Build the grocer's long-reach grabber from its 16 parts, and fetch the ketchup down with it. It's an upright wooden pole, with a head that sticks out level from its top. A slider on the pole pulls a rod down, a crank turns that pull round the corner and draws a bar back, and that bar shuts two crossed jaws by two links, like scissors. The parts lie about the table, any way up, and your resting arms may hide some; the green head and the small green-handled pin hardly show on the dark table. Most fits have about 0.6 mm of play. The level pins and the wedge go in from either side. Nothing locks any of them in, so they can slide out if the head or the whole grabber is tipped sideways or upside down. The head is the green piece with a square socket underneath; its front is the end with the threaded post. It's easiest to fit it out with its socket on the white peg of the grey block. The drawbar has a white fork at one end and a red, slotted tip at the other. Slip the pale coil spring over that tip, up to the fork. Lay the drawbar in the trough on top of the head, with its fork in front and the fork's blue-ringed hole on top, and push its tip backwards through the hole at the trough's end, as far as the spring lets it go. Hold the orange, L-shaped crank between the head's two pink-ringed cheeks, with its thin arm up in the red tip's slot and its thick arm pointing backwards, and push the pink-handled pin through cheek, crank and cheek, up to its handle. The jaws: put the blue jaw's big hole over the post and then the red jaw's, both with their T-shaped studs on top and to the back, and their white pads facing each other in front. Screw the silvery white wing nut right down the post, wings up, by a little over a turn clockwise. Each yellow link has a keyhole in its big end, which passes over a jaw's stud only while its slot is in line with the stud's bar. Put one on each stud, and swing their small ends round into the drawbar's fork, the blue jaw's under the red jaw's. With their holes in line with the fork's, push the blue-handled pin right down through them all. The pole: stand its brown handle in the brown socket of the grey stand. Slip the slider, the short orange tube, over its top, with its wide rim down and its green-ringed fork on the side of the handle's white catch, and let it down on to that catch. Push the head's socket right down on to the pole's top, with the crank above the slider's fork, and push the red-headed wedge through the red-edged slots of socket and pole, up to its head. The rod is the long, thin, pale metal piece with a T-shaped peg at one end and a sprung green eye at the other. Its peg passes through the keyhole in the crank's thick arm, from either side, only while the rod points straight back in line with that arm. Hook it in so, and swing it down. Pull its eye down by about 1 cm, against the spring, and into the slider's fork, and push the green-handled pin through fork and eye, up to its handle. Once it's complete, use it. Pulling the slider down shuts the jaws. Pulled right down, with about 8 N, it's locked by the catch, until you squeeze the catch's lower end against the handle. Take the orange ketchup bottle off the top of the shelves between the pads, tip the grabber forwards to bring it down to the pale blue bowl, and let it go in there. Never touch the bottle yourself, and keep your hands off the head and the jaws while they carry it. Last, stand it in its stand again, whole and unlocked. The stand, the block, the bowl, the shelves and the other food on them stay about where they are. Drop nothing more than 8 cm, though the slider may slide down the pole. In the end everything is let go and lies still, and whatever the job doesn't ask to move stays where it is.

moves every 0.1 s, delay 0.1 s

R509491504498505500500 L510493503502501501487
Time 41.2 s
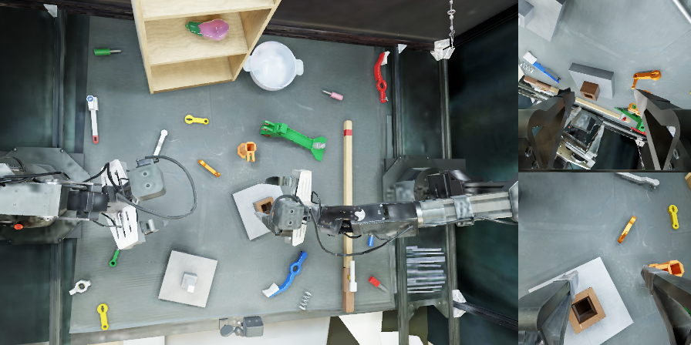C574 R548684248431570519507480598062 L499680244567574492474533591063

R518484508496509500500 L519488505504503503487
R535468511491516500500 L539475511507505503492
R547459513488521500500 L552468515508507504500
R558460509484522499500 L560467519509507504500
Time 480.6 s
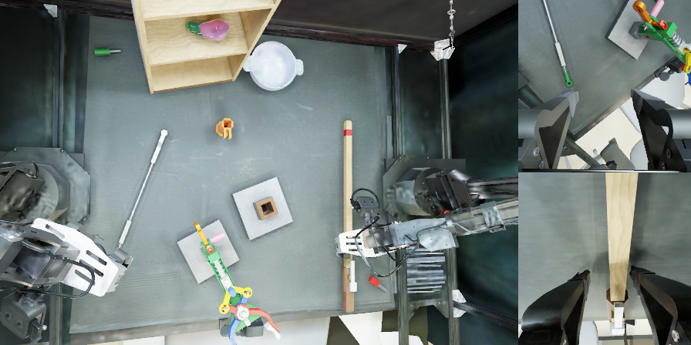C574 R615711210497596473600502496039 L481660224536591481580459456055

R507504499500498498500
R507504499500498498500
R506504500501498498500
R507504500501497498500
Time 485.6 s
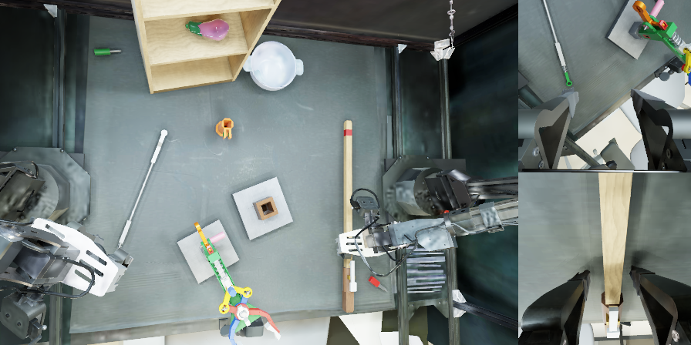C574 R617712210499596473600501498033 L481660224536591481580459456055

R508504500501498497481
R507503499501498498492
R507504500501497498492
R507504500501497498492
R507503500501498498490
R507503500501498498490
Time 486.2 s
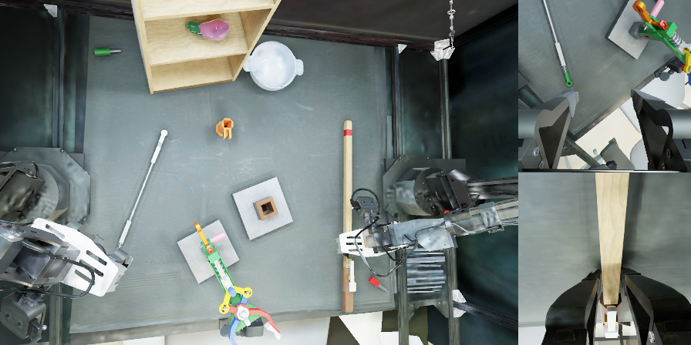C574 R617712210499596473600500498016 L481660224536591481580459456055

R507504500501497498490
R507504500501497498490
R507503500501498498490
R507503500501498498490
R507503499501497498490
R507504500501497498490
R507504500501497498490
R507503499501498498490
R507504500501497498490
R507503499501497498490
R507504500501497498490
R507499500501497498490
R507495500501497498490
R505482499501497498490
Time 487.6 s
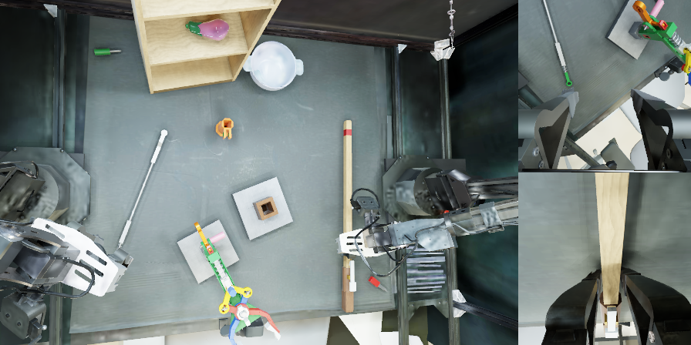C574 R617711210499596473600500498016 L481660224536591481580459456055

R501471499501497499490
R487462502506491503490
R475460507510485506490
R461458513516481510490
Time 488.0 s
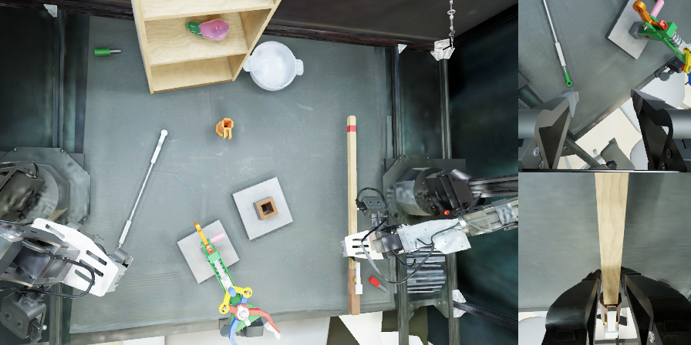C574 R615701211499597477600501503016 L481660224536591481580459456055

R452458518519480512490
R448456521522482512490
R449457524523484511490
R450454526524487511490
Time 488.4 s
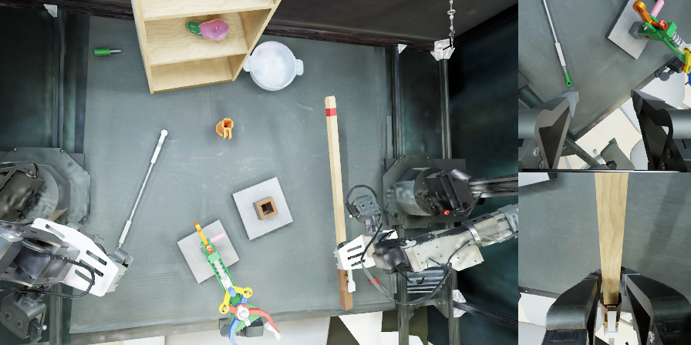C574 R598686217488599497596513524016 L481660224536591481580459456055

R453453528525490511490
R455451531528493511490
R456450533530495511490
R457451535534498509490
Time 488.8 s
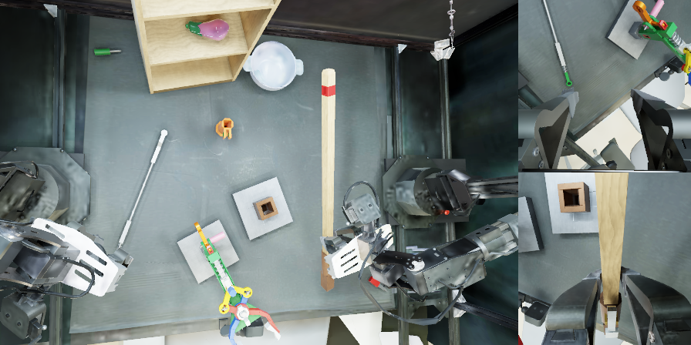C574 R581670228474593524591516537016 L481660224536591481580459456055

R458451536536502509490
R463459532540504508490
R465465528544506508490
R470474517545505508490
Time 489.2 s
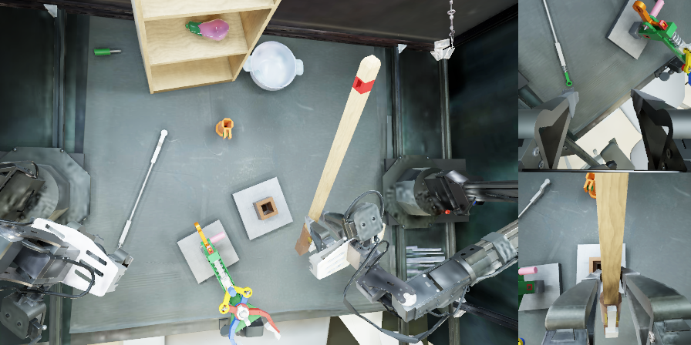C574 R567657241467571562591508540016 L481660224536591481580459456055

R473477508544505509490
R479487499534502509490
R486496496525501507490
R492502496514500505490
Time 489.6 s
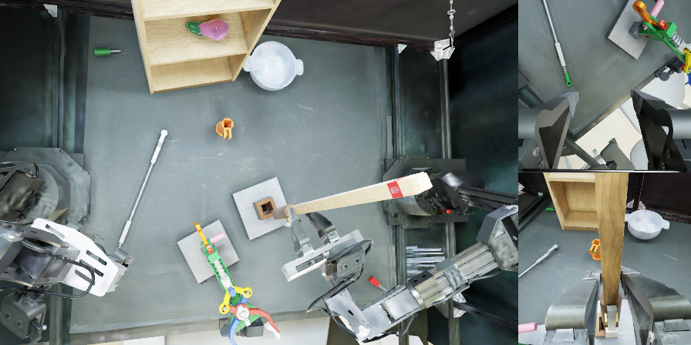C574 R559653244467537587593499536016 L481660224536591481580459456055

R497505496507500503490
R500501497503500501490
R501498497
R502496497
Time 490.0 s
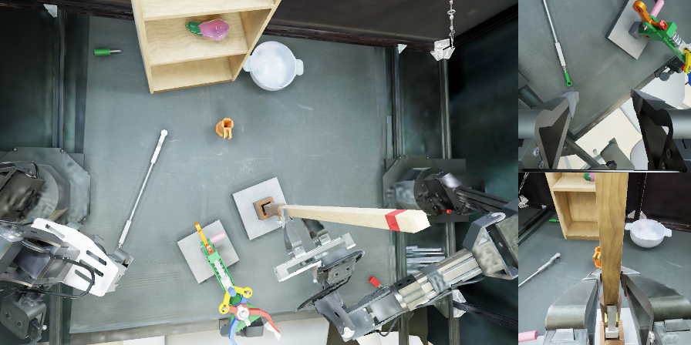C574 R557656244466527590594499535016 L481660224536591481580459456055

R502496497
R502496497
R502495497
R502495497
R501495497
R502496498
R502496497
R502496498
R502496497
R502495497
R502499497
R502501497
R502505497
R502507496
R502506496
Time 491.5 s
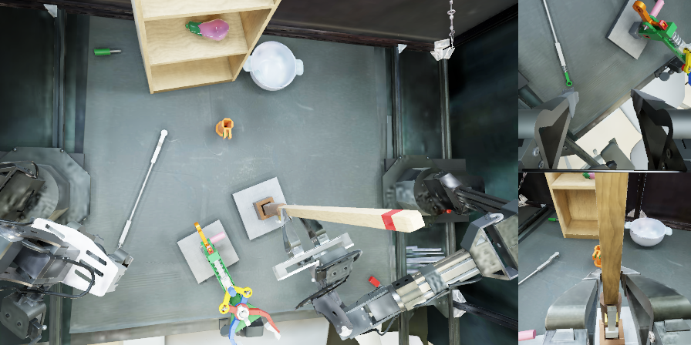C574 R557658244467527590594499535016 L481660224536591481580459456055

R502503496
R502500497
R502498497
R502497497
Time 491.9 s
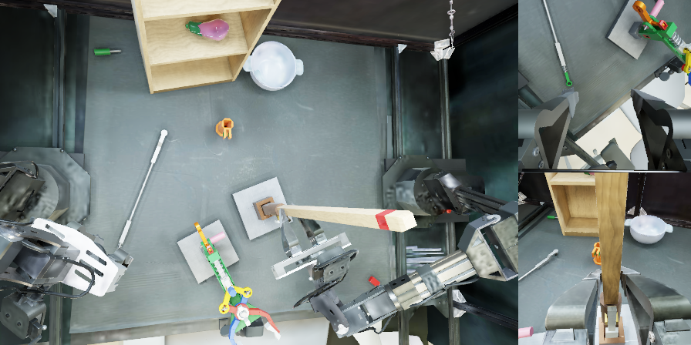C574 R557660244467527590594499535016 L481660224536591481580459456055

R502496497
R501496497
R501496499
R501496499
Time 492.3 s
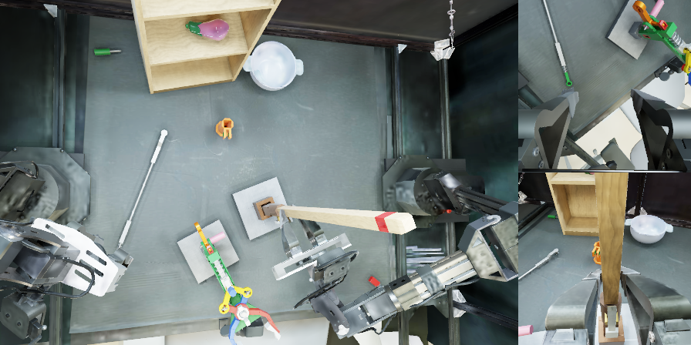C574 R557660243466527590594499535016 L481660224536591481580459456055

R501496499
R501496499
R501496499
R501496499
R501496499
R501497499
R501497499
R500498499
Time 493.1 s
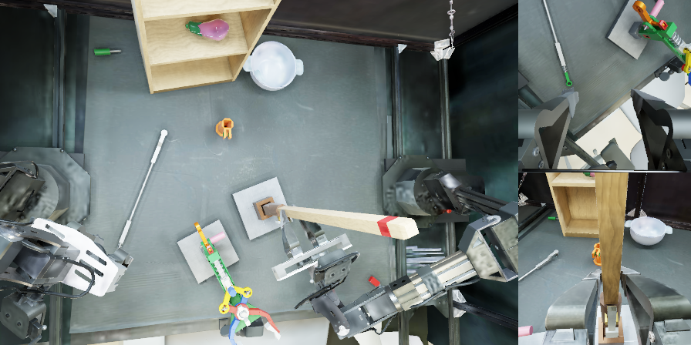C574 R557660243466526590593498536016 L481660224536591481580459456055

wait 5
R500502500
R500505501
R500510501
R500515500
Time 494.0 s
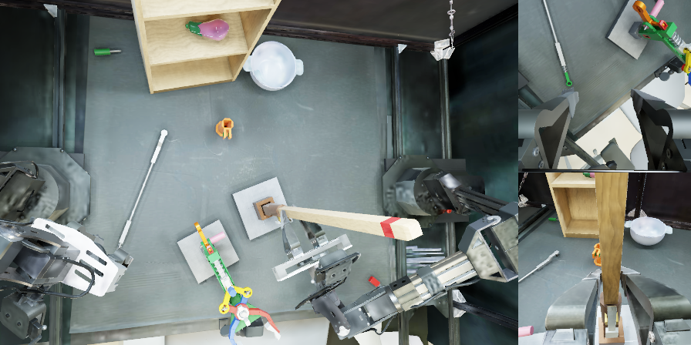C574 R557660243466525591594499535016 L481660224536591481580459456055

R500518501
R500519500
R500519500
R500520500
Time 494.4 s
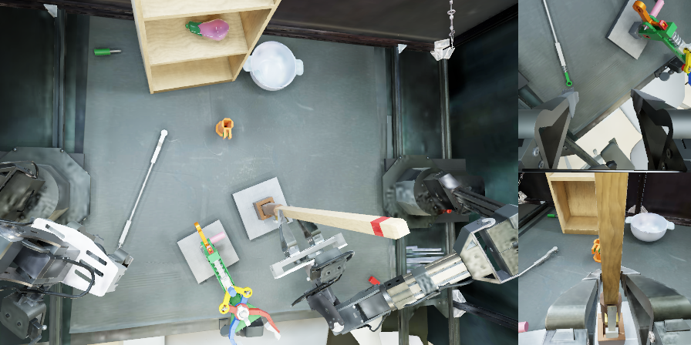C574 R557664243466525591593499535016 L481660224536591481580459456055

R500520500
R501520501
R500517500
R500513500
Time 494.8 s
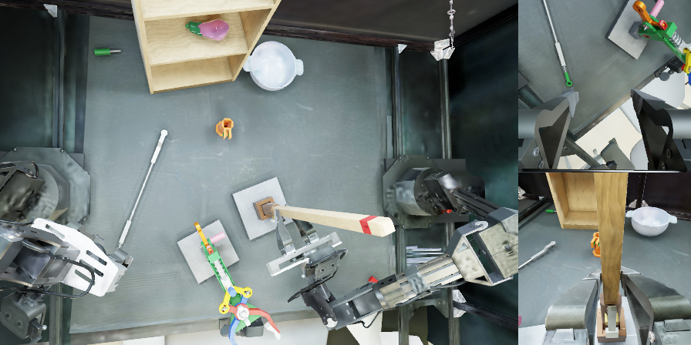C574 R557670243466525591593499536016 L481660224536591481580459456055

R500509500
R501506501
R501504501
R501504501
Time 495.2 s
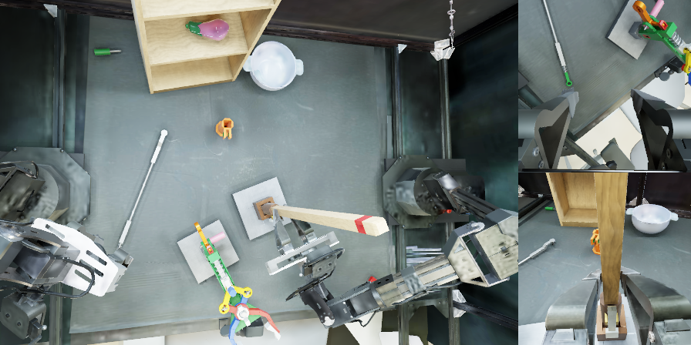C574 R557672243466525591593499536016 L481660224536591481580459456055

R501503501
R501503501
R501503501
R501503501
R500503500
R501503501
R501503501
R501503501
R500502501
R500503500
R501502500
R501502500499500500520
R501503500500500500520
R500502500500500500514
hold
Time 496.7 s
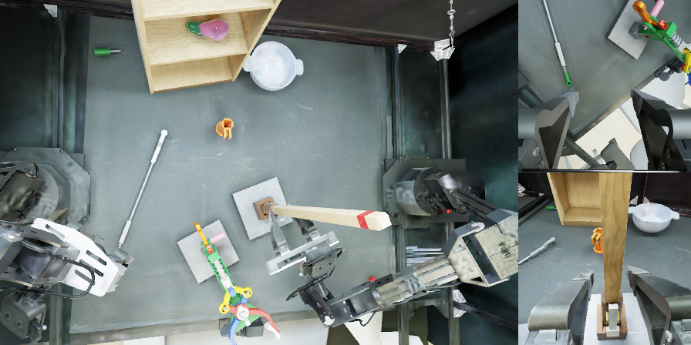C574 R557673243465525590593499536033 L481660224536591481580459456055

hold
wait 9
R502498496 L506499503498492501495
R504498493 L511500505497484503495
R506496484 L520499510494471505500
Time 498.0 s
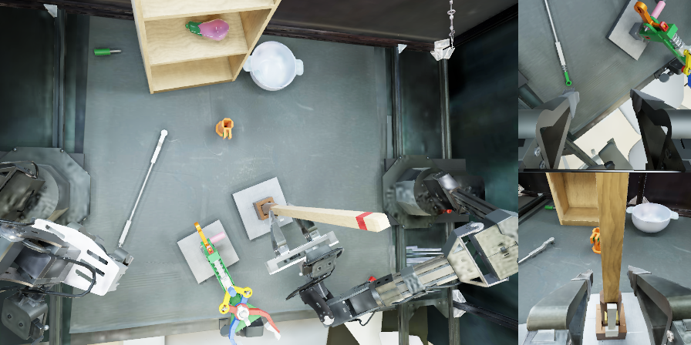C574 R558673243466525591593499536034 L481660225536592481582460460053

R507493476 L528497514493462506500
R508492473 L532497518492457506500
R507492475 L533497519492456506500
R504494484 L532498521492455505500
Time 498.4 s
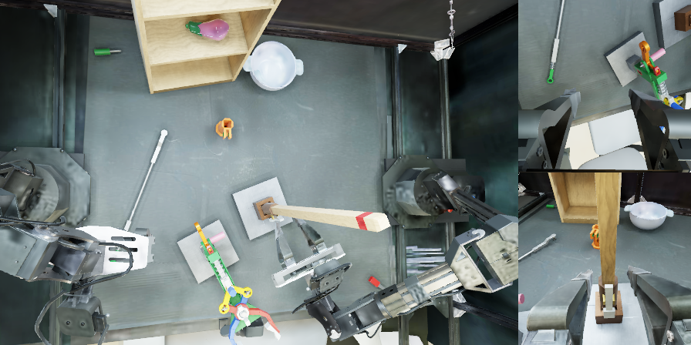C574 R561671236466525591593499536034 L489661229534593490594466505051

R502497492 L531499522493455504500
R500498497 L531500524493455503500
R499499498 L531501525493456502500
R499499499 L531502527494455501500
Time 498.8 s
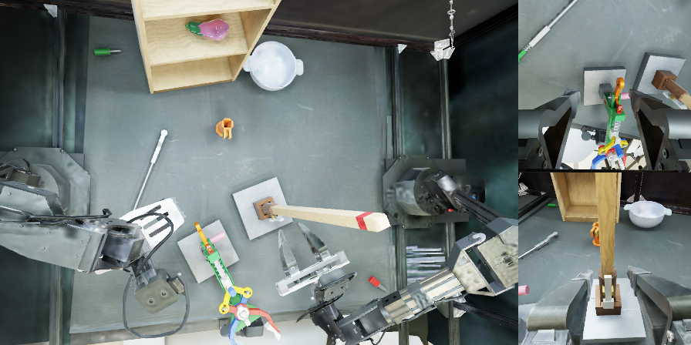C574 R562671233465525590593499536034 L498662236531595498582475552051

R498498499 L530503529494455500500
R498498499 L529504531494455499500
R499498500 L529504533495455499500
L519500523497472499500
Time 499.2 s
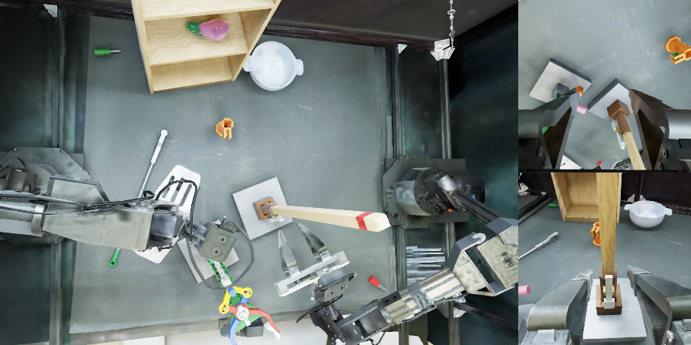C574 R562670233465525590593499536034 L509666247526596508534483593051

L510497512499488498500
L505494505500497497500
L504494503
L503494503
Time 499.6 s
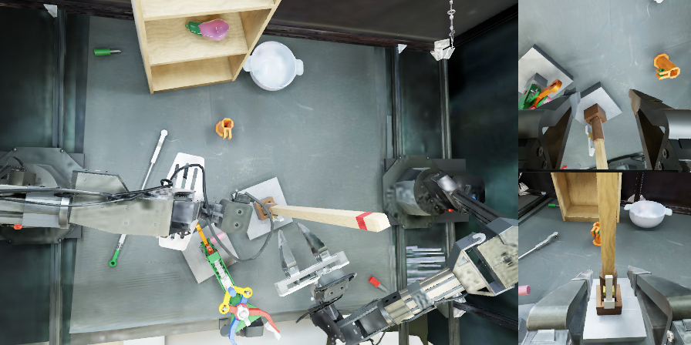C574 R562670233465525590593499536034 L511667251524597510518485597051

L503494503
L503494503
L502494503
L502494503
L503494503
L503494503
L502494503
L502494503
L502494503
L502494503
L503494503
L503494503
L502494503
L502494503
L511498515499483498500
L519503526497466498500
L523507537497456497500
L523508541497455497500
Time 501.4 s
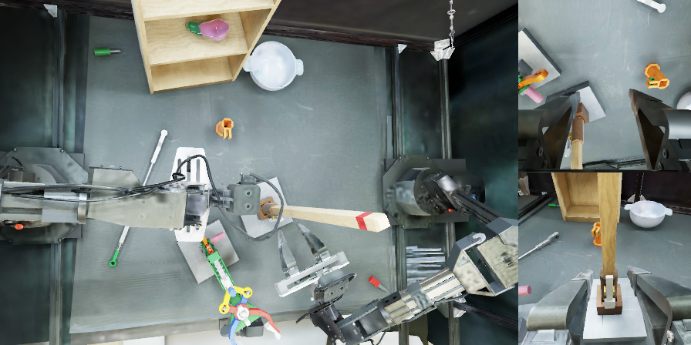C574 R561670233465525590593499536034 L514669254521597513499487599051

L522509542498455496500
L521510543498455496500
L519512545499455495500
L518513547500455495500
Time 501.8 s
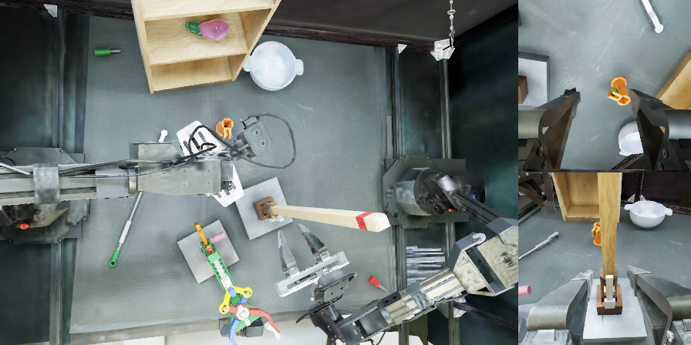C574 R561670233465525590593499536034 L520675267514597519444492583051

L515513548501455495500
L513514549501455495500
L510514548502458494500
L508513546502462494500
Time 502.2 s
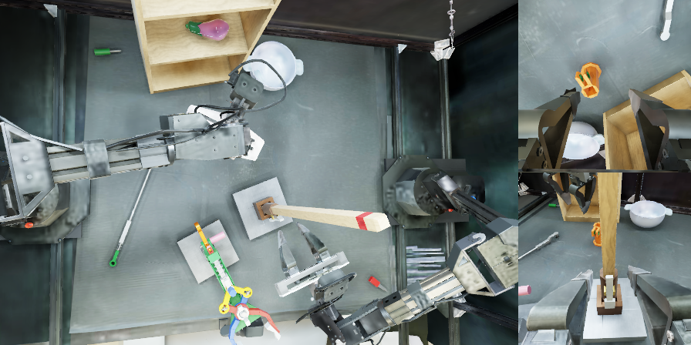C574 R561670233465525590593499536034 L525683284504597524406496533051

L506508536502472495500
L504503528502480496500
L503497517502489497500
L502493510502495498500
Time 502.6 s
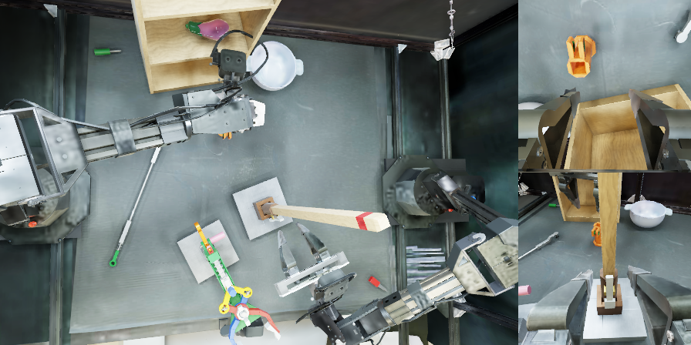C574 R561670233465525590593499536034 L526689294498597525400498500051

L502491507502498498500
L501491507502499498500
L501490506
L500491506
L500491506
L500491506
L500491506
L500491506
L500491505
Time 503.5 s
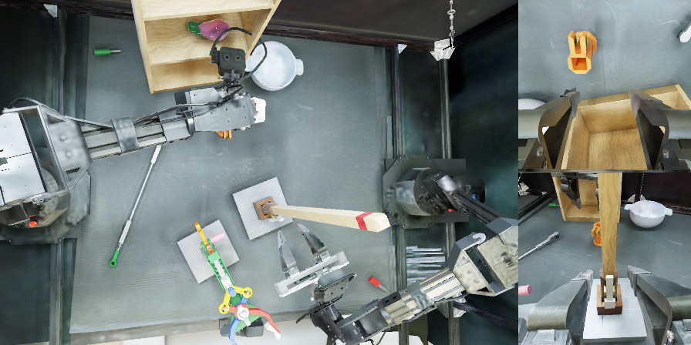C574 R561670233465525590593499536034 L527689295498597525400499497051

L501491505
L501491504
L500492503
L501493503
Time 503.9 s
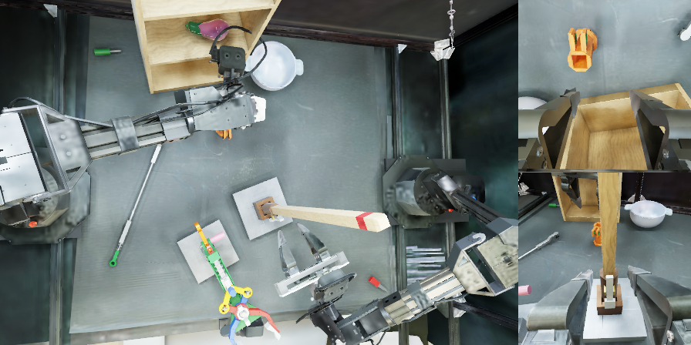C574 R561670233465525590593499536034 L527689296498597526400499497051

L501492503
L500493503
L500493503
L500493503
L500493502
L500493502
L500493502
L500493502
L500494502
L501494502
L501494502
L501495501
L501496501
L501495501
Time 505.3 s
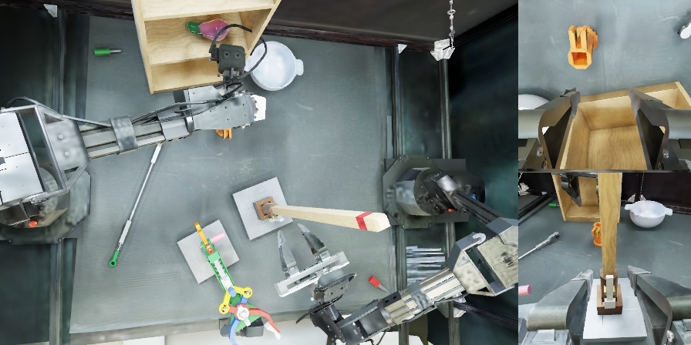C574 R561670233465525590593499536034 L527688296499597526400499497051

L500497501
L500497501
hold
L500498501
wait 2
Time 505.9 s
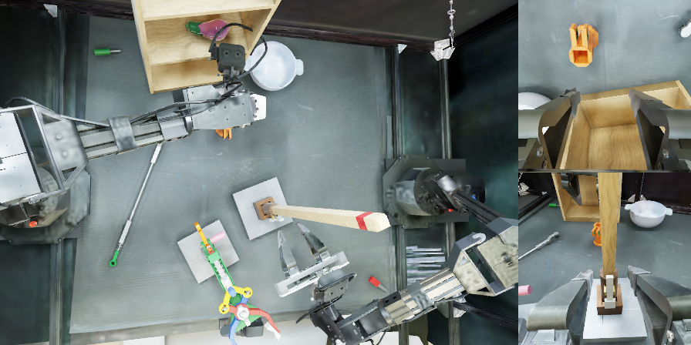C574 R561670233465525590593499536034 L527688296499596526400500497051

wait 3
L506504495
L513509489
L519520483
L523531478
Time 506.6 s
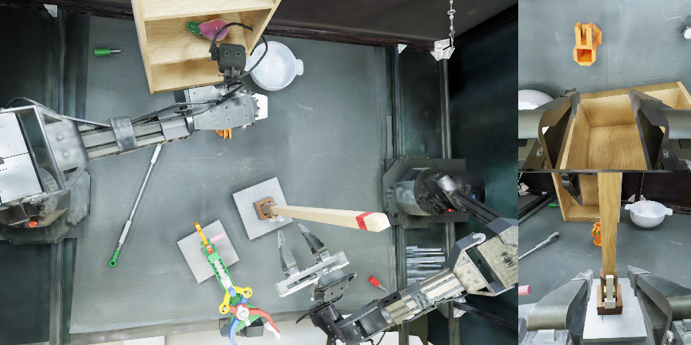C574 R561670233465525590593499536034 L528688296500596527400501494051

L518534483
L511534490
L505529497
L500526499
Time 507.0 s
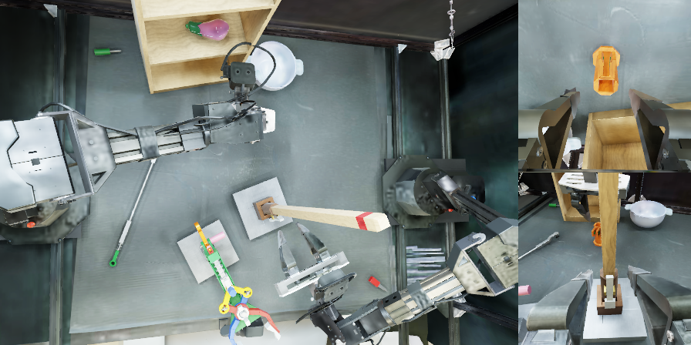C574 R561670233465525590593499536034 L534696292501596527400502495051

L497522499
L495521499500501503500
L495516499500501503500
L495513498499501503500
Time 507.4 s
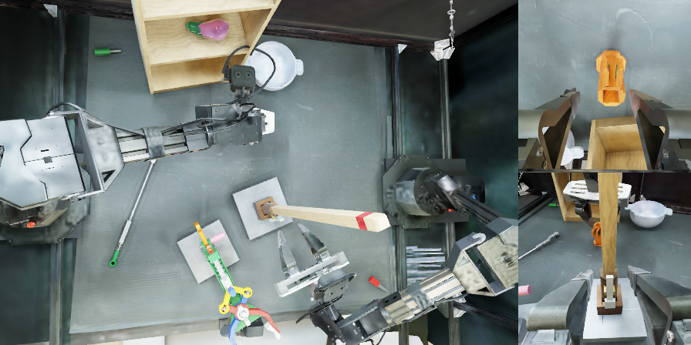C574 R561670233465525590593499536034 L536701293502596528400503497051

L495511498499500503500
L494511498499500503500
L494511498499500503500
L494510498499500503500
L494511497499500503500
L495510497499500503500
L495510497499500503500
L494511498499500503500
L495510498499500503500
L495510498
L494511498499500503500
L495510498
L495510498
L494510498499500503500
L494510498499500503500
L494510498499500503500
L494510498499500503500
L494510498499500503500
L496507498
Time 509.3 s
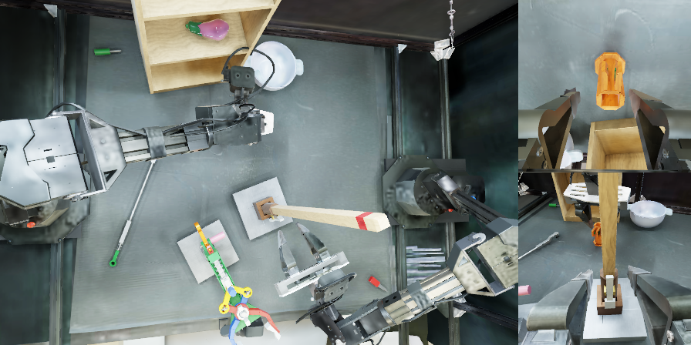C574 R561670233465525590593499536034 L535702292501596527400502497051

L498504499
L499502499
L499502499
L499502499
L499502499
L499502499
hold
L499501499500500500463
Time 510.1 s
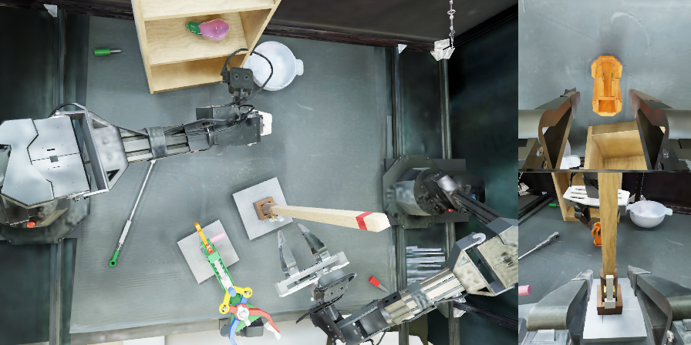C574 R561670233465525590593499536034 L535704292500596527400501497051

L499501499500500500463
L500500499500500500476
L501499500500500500489
L501499500500500500489
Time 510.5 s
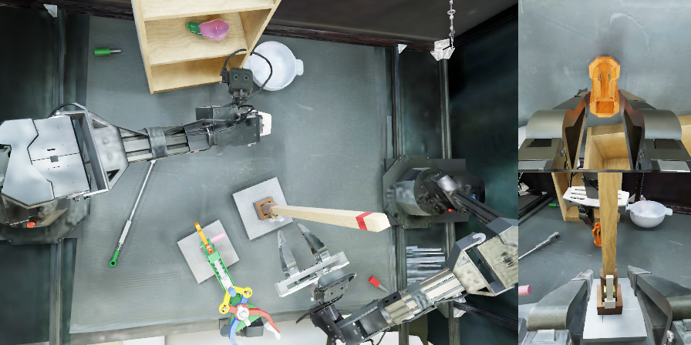C574 R561670233465525590593499536034 L534704292500596527400501497026

L500500500500500500489
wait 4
R501496491495495499512 L501496499
R503493483490490497512 L500492500
R508484467482481496507 L501480500
R513478453476474495500 L503468500
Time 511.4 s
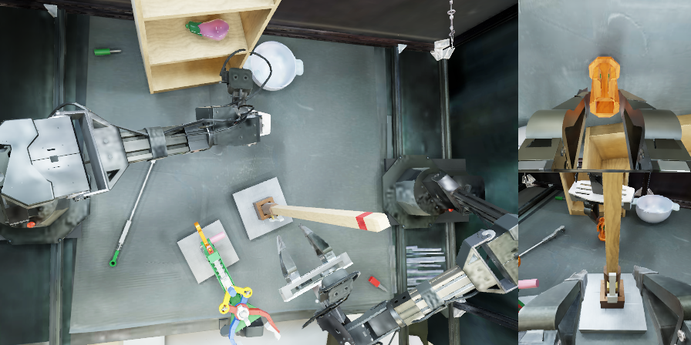C574 R562668230459533585590501543045 L533704292498596526400499496026

R517470449473468496500 L510451499500502490490
R520465452472466496500 L515441499500503483490
R518458474476469497500 L520434498501504474490
R514453493479471499500 L521432496501505469490
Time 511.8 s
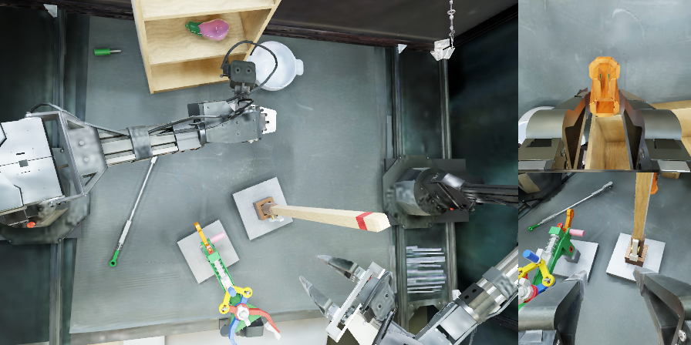C574 R568655213435558549568515572046 L536690291508596526400509498026

R508452520486478502500 L521429493502507466490
R503454539491485504500 L520428491502507466490
R501460551497491505500 L520429487502508468490
R501464555500494505500 L521430484503508470490
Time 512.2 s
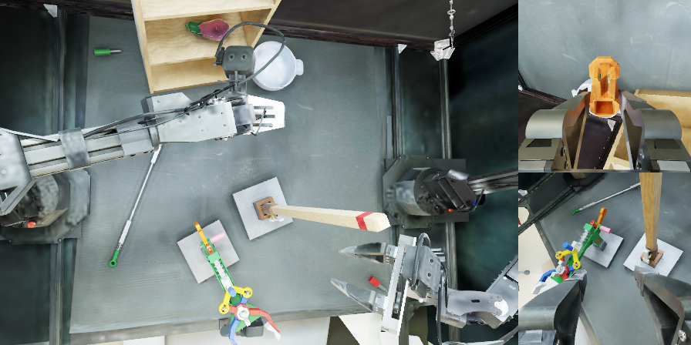C574 R571636221423561520546530584046 L543667289546585526411546506026

R504468557503497505500 L520433483503508472490
R505470558505499506500 L519436480503509474490
R508472559509499506500 L514448482503507480490
R509475559512498506500 L510461484502506485490
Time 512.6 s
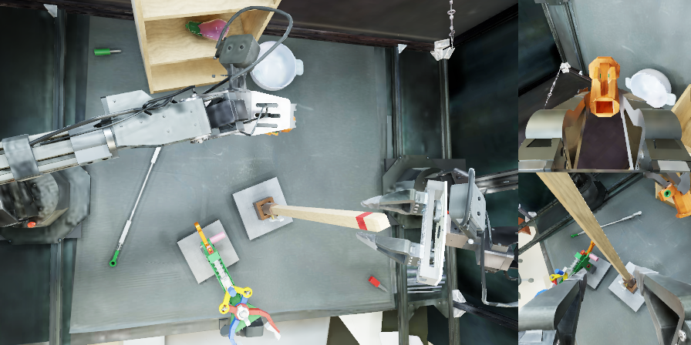C574 R575621242417553519539529587046 L550646285571566524430570514026

R506483558515497503500 L507477489502504491490
R501491558518496500500 L504486494501502495490
R485515549518493494500 L503492494501502498490
R471533542516491489500 L503493494
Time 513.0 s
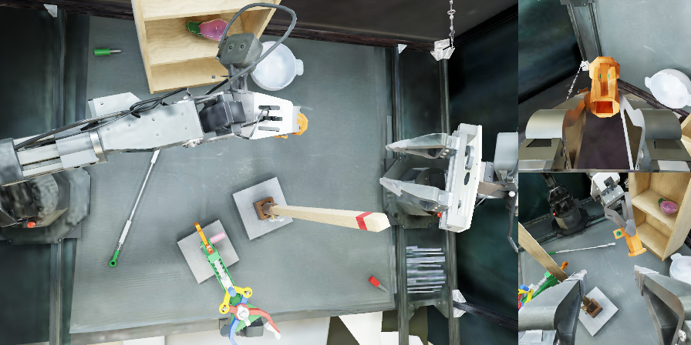C574 R579612261414544525533513593046 L551640283577559523437576516026

R461551531511490485500 L503493495
R457561527507490484500 L503493495
R464553520503492487500 L503493495501502498490
R473542516501495491500 L503493495501502498490
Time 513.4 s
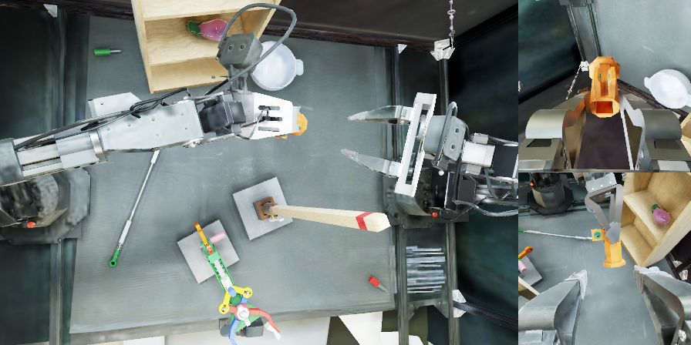C574 R569624273417551524521488597046 L551640283577559523437576516026

R483526510499498495500 L503493495501502498490
R489516505498500497500 L503493496502502498490
R492511503 L503493496502502498490
R493508502 L503493495501502498490
